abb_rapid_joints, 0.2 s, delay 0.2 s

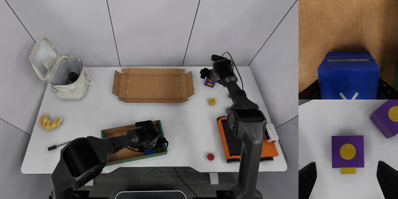R joints 3 138 -120 -14 55 31, 571 -323 72, 39 -17 -91, -40 -92 0, 75. L joints -53 115 -70 2 47 -64, 223 14 22, 2 -1 -100, 17 -99 2, 52. Camera 10 19 856, 49 -1 -87, -1 -100 0
T_ROB_R: MoveAbsJ [3.1,138.4,-119.8,-14.1,54.8,31.3], vmax, fine, tool0;
T_ROB_R: g_MoveTo 75.1;
T_ROB_L: MoveAbsJ [-53.3,115.3,-69.9,2.2,46.8,-63.9], vmax, fine, tool0;
T_ROB_L: g_MoveTo 52.0;

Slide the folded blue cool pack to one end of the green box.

T_ROB_R: MoveAbsJ [2.9,139.8,-120.6,-14.2,54.2,31.5], vmax, fine, tool0;
T_ROB_R: g_MoveTo 75.5;
T_ROB_L: MoveAbsJ [-53.9,116.0,-70.8,2.4,46.4,-65.1], vmax, fine, tool0;
T_ROB_L: g_MoveTo 65.0;
